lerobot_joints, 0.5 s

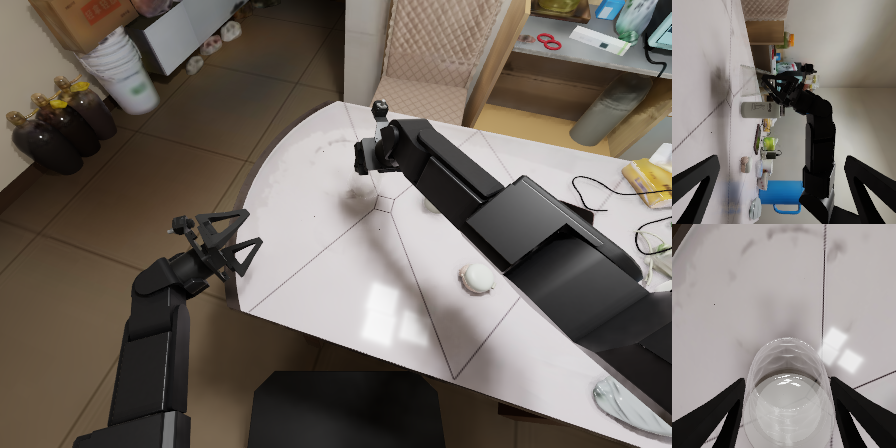R joints -39 8 44 -61 -43 -16 58, 679 -49 111, 38 28 -88, 26 -95 -19, 64. L joints -7 -5 15 87 97 -8 -65, 483 186 160, 65 -76 0, 0 0 100, 99. Torso joints 20. Base. Camera 219 26 633, 51 1 -86, 0 -100 -1
{"right_j1.pos": -39.2, "right_j2.pos": 8.0, "right_j3.pos": 43.6, "right_j4.pos": -60.6, "right_j5.pos": -42.9, "right_j6.pos": -15.6, "right_j7.pos": 58.2, "right_grip.pos": 64, "left_j1.pos": -6.8, "left_j2.pos": -5.1, "left_j3.pos": 15.1, "left_j4.pos": 86.9, "left_j5.pos": 96.8, "left_j6.pos": -8.0, "left_j7.pos": -64.8, "left_grip.pos": 99, "t1.pos": 20.0, "forward.pos": 0.0, "left.pos": 0.0, "turn_left.pos": 0.0}

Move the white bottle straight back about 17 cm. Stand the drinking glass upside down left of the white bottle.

{"right_j1.pos": -42.8, "right_j2.pos": 4.7, "right_j3.pos": 47.6, "right_j4.pos": -50.7, "right_j5.pos": -36.2, "right_j6.pos": -13.8, "right_j7.pos": 56.4, "right_grip.pos": 40, "left_j1.pos": -6.8, "left_j2.pos": -5.1, "left_j3.pos": 15.1, "left_j4.pos": 86.9, "left_j5.pos": 96.8, "left_j6.pos": -8.0, "left_j7.pos": -64.8, "left_grip.pos": 100, "t1.pos": 20.0, "forward.pos": 0.0, "left.pos": 0.0, "turn_left.pos": 0.0}
